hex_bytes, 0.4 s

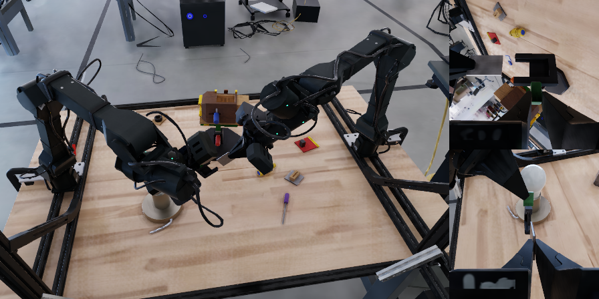R 19 509 522, -76 65 -4, 1 8 100, 2. L -69 524 511, 47 61 64, -77 64 -4, 9. Camera 726, 0 69 73, 100 0 0

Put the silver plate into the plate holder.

82D7F383F7D2823823FFF800800800800800800FFF
